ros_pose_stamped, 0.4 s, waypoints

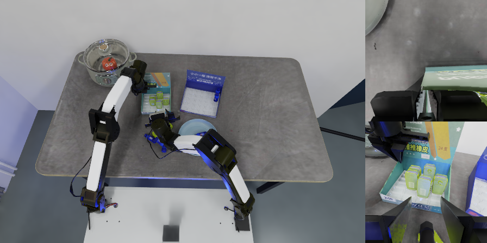R 431 64 70, 92 19 -36, 23 -97 8, 45. L 561 173 59, 34 1 -94, 4 -100 0, 2. Camera -106 -33 981, 47 -1 -88, 2 -100 2
right_pose: {position: {x: 0.4310, y: 0.0636, z: 0.0697}, orientation: {x: -0.816, y: -0.117, z: -0.566, w: 0.033}}
right_gripper: {position: 0.0450}
left_pose: {position: {x: 0.5615, y: 0.1733, z: 0.0588}, orientation: {x: -0.985, y: -0.018, z: -0.173, w: 0.001}}
left_gripper: {position: 0.0018}

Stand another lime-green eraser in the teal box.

right_pose: {position: {x: 0.3921, y: 0.0298, z: 0.0721}, orientation: {x: -0.888, y: -0.367, z: -0.276, w: 0.000}}
right_gripper: {position: 0.0406}
left_pose: {position: {x: 0.5611, y: 0.1712, z: 0.0596}, orientation: {x: -0.985, y: -0.017, z: -0.173, w: -0.003}}
left_gripper: {position: 0.0002}
